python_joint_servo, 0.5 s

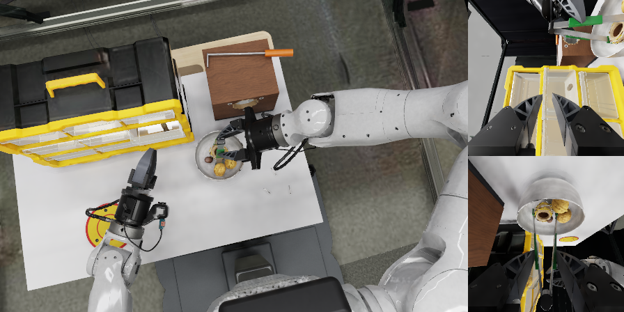R joints 4 -50 -50 -102 -111 13 -13, 362 17 134, 9 82 -57, -99 10 -1, 35. L joints 128 -64 -92 -110 75 -21 26, 364 179 188, 87 -49 8, 7 -4 -100, 28. Camera 155 31 1025, 19 -4 -98, -21 -98 0
right.servo_j([0.061, -0.871, -0.868, -1.775, -1.929, 0.223, -0.232])
right.gripper.move(0.035)
left.servo_j([2.240, -1.117, -1.606, -1.915, 1.310, -0.363, 0.459])
left.gripper.move(0.028)

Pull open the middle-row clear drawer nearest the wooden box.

right.gripper.move(0.031)
left.servo_j([2.134, -1.136, -1.565, -1.878, 1.302, -0.357, 0.403])
